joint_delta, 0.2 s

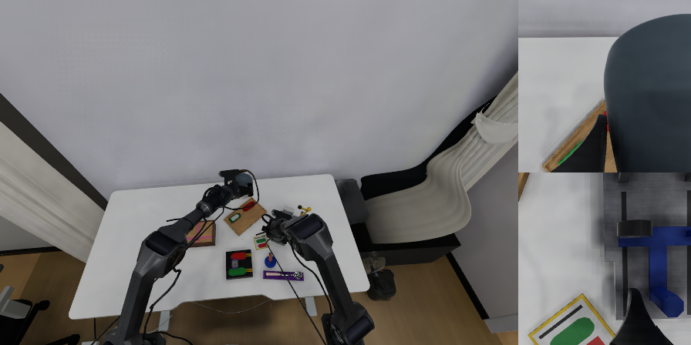R joints 26 135 -67 -44 21 97, 380 -173 41, 27 -14 -95, -48 -88 0, 41. L joints -31 140 -113 13 27 -38, 537 -22 205, 59 -29 -75, -15 -96 25, 88. Camera -44 -66 1058, 61 -4 -79, -9 -100 -2

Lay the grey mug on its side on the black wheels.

R500500500499500500491 L500500500500500500459
